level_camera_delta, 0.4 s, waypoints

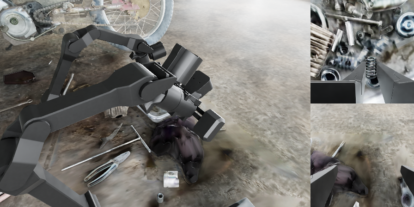R 122 394 462, 63 67 39, 52 1 -85, 86. L -26 615 895, 19 98 3, 10 1 -100, 11. Camera 673, 0 61 79, 100 0 0

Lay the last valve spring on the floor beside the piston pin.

R500500500500500500501 L497489503500499500494
